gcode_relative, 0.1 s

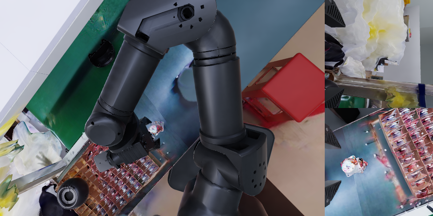R 219 -198 183, -3 -1 -100, 65 -76 -1, 61. L 481 349 240, 94 -23 -25, -24 -97 -2, 108. Camera 94 -336 853, 16 6 -99, -96 -24 -17

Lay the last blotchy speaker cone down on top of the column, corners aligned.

T1 G91 G1 X-0.9 Y-0.6 Z-2.2 A0.0 B0.2 C0.0 S62.3
